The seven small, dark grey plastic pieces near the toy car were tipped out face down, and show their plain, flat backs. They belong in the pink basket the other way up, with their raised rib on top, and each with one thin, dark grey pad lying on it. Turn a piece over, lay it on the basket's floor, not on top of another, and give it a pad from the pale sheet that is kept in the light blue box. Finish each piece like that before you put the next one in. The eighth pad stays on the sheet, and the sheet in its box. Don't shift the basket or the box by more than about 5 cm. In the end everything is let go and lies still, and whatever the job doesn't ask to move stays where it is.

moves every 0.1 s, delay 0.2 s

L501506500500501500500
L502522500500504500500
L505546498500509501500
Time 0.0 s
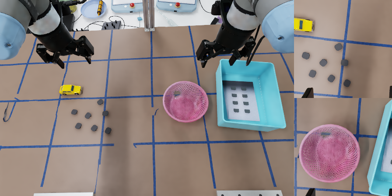C565 R550621333497600500600503506088 L435620337503600504599496514088

L508573494499514501500
L511599486499519502500
L513620474499523502500
L511597476499519502500
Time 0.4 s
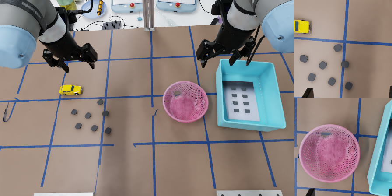C565 R550621333497600500600503506088 L436629337503600504600497508088

L511605465499521502500
L512608453499522502500
L512614440498524502500
L509589449499519501500
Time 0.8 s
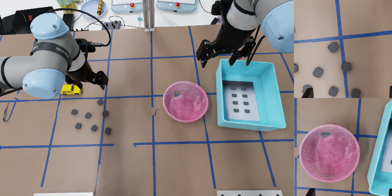C565 R550621333497600500600503506088 L439655331502600502600498490088

L508584443499519501500
L506574442499518501500
L505566443499517501500
L504551451499514501500
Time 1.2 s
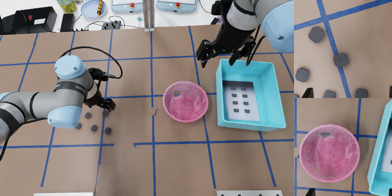C565 R550621333497600500600503506088 L441678318501600501596499473088

L503534466499510501500
L502520479499506501500
L501510489500503500500
L500505494
